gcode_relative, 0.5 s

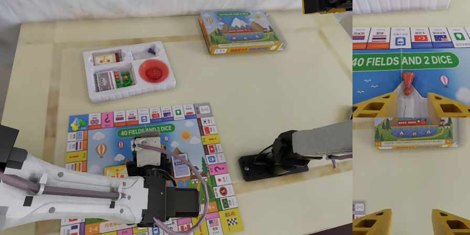R 279 -400 301, 46 -1 -89, -1 -100 1, 37. L 88 -2 36, 84 -11 -53, -8 -99 7, 27. Camera -78 6 558, 43 -16 -89, -16 -98 10

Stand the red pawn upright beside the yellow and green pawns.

T1 G91 G1 X0.0 Y0.0 Z0.0 A0.0 B0.0 C0.0 S37.1
T2 G91 G1 X12.6 Y2.4 Z-9.2 A1.9 B-0.1 C0.2 S26.7
